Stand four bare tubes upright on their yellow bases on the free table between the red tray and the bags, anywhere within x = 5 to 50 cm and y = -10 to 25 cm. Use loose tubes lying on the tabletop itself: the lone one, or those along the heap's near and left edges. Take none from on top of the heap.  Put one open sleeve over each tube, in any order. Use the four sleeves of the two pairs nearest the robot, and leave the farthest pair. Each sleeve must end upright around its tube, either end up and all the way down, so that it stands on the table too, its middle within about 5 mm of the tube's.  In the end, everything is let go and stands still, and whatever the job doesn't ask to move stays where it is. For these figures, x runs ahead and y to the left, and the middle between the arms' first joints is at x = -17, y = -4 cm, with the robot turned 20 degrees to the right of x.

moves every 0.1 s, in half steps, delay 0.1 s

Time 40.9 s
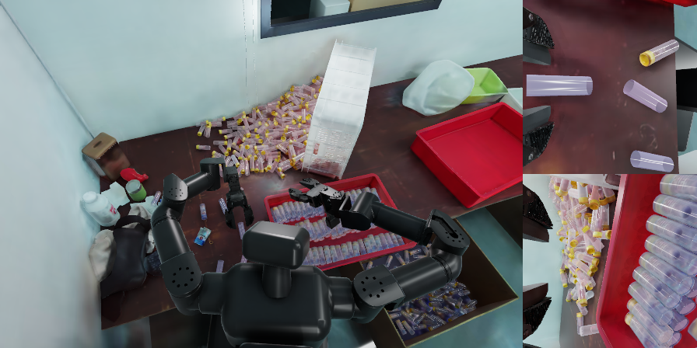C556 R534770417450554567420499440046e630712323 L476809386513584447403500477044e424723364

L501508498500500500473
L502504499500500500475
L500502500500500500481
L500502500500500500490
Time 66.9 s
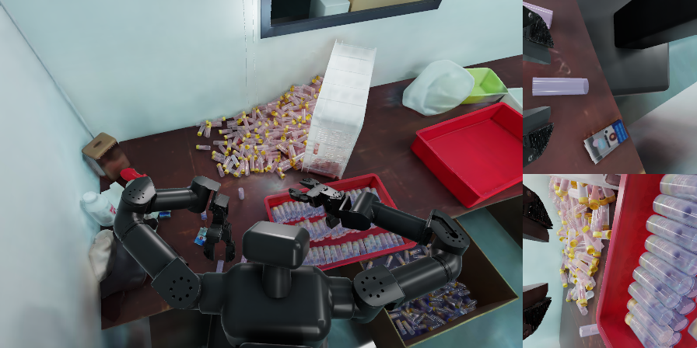C556 R534770417450554567420499440046e630712323 L457800345494584446401500511048e400705352

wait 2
L499514496
L498528493
L496532491
L498528493
L500524494
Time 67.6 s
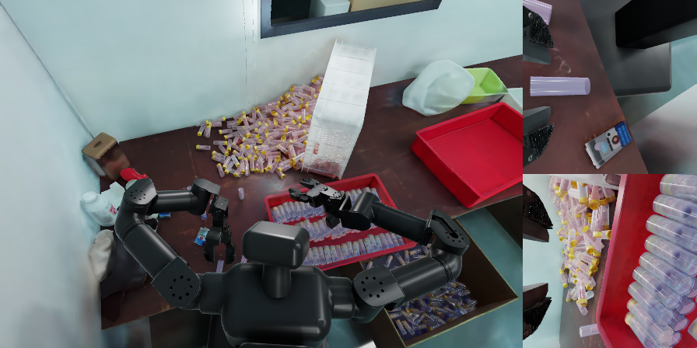C556 R534770417450554567420499440046e630712323 L456804344494584446401500511048e400707352

L499520496
L499516496
L501512496
L501512496500498500490
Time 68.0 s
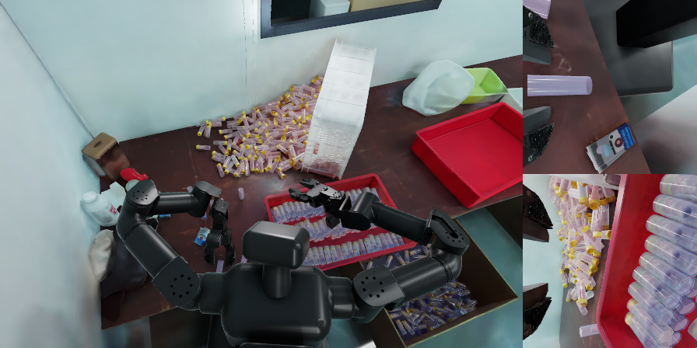C556 R534770417450554567420499440046e630712323 L456808344494584446401500511048e400709352

L501514496500498500490
L499514496500500500492
L499508498500500500473
L501504498500500500475
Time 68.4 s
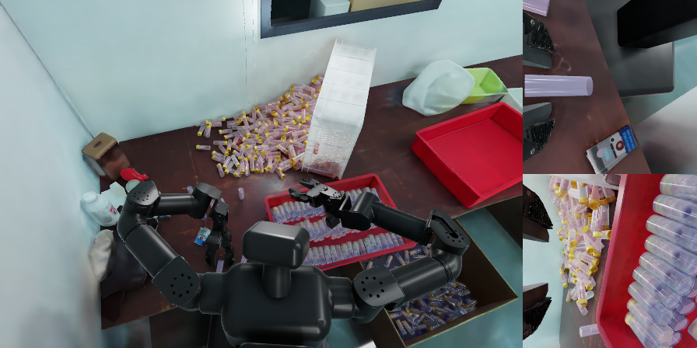C556 R534770417450554567420499440046e630712323 L456810343494584446401500510037e400710352

L502502501500500500481
L500502500500500500490
L500502500500500500490
L500502500500500500490
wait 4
L501488498
L501474498502500499490
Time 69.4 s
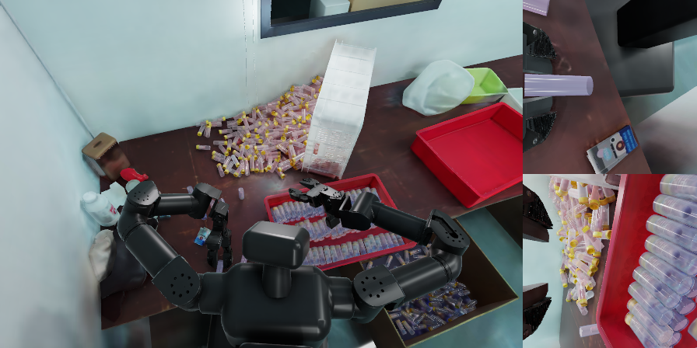C556 R534770417450554567420499440046e630712323 L456810343494584446401500510025e400709352

L501444504511500499490
L499424510517500499490
L498424535526500497490
L494432559532498497490
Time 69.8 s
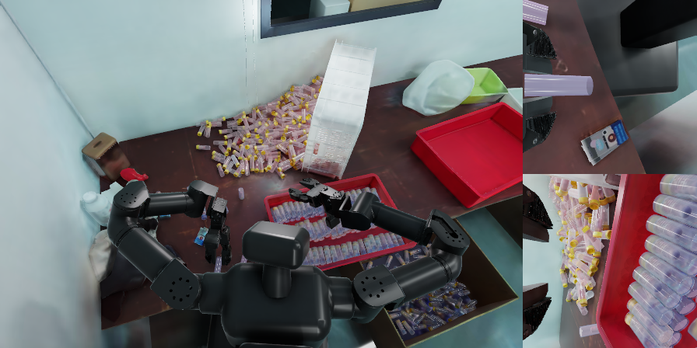C556 R534770417450554567420499440046e630712323 L455799344495588453401499510025e395704347

L493448569530498496490e471484463
L492462571526498497490e480494476
L492470564522500496490
L491468566523500498490
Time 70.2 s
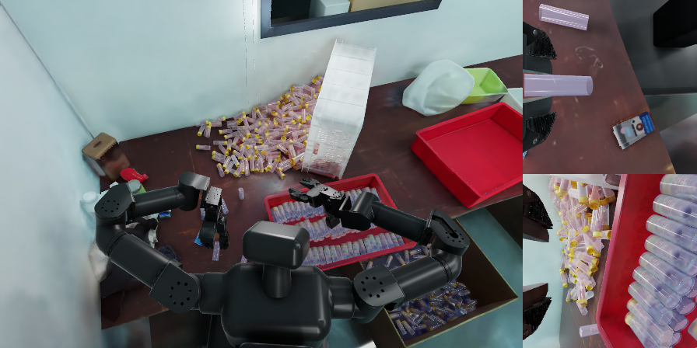C556 R534770417450554567420499440046e630712323 L454790357497596471400500509025e390700340

L491468568523498498490
L491468568523498498490
L491470568523498498490
L491470568524500496490
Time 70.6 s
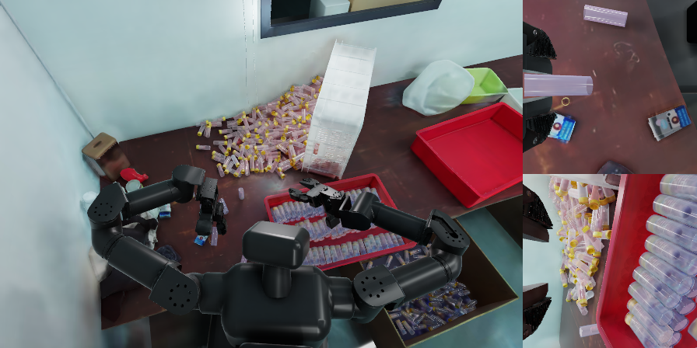C556 R534770417450554567420499440046e630712323 L452784371498599487400499508025e388698338

L491472566522500496490
L491480568521498498490
L490486572523498498490
L491490568521498498490e498512499
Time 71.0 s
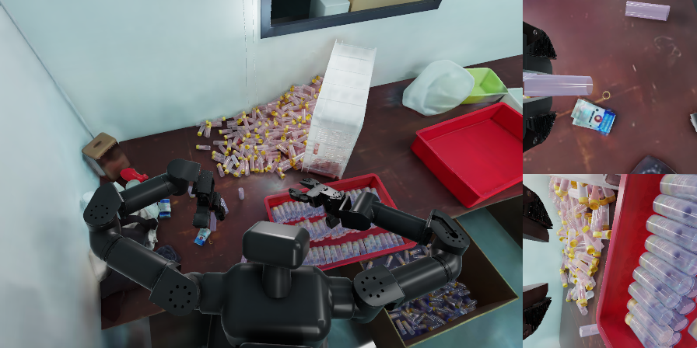C556 R534770417450554567420499440046e630712323 L449779387500600505400500507025e388697337

L491494568521498498490e498516499
L490500570521500498490
L489500568521500498490
L491500568521498498490
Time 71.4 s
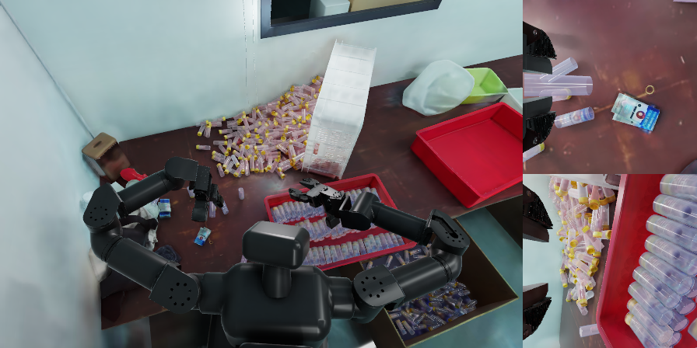C556 R534770417450554567420499440046e630712323 L447779400501598519400500506025e387699337

L491500566520498497490
L492500558517500499490
L495500540513500499490
L497502532513500499490
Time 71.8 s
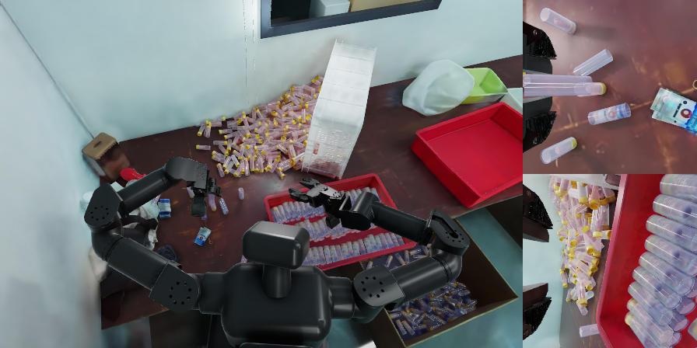C556 R534770417450554567420499440046e630712323 L445779412502595532400500506025e388699338

L498504529513500499490
L498504522511500499490
L499504518509500498490
L498502514506500500490
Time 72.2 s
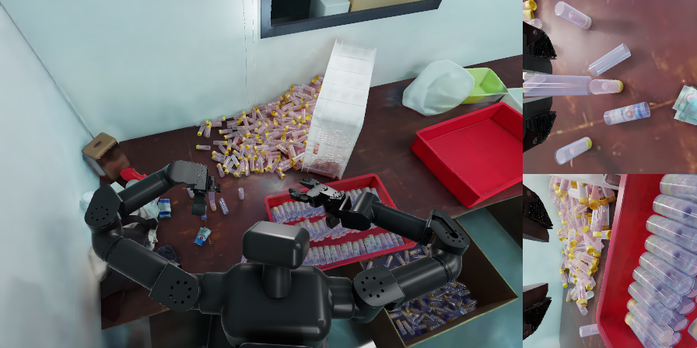C556 R534770417450554567420499440046e630712323 L444780418503592540400500505025e387700338

L499502512504500499490
L501502513504500499490
L499504512509498498490e493516494
L500508508511500499490e491518489
